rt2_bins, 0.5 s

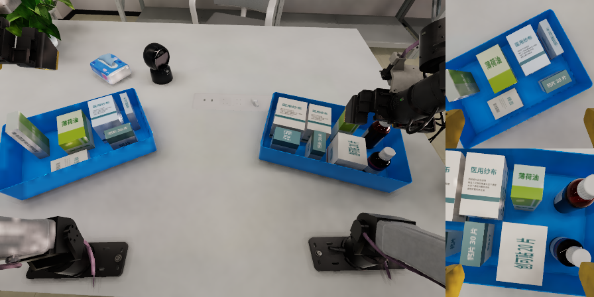R 238 -350 189, 46 -9 -88, -19 -98 0, 89. L 280 354 307, 49 1 -87, -2 -100 -2, 94. Camera -82 -1 540, 58 -2 -82, -2 -100 1

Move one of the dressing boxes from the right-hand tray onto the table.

0 115 131 97 130 132 116 20 128 128 128 128 128 128 0
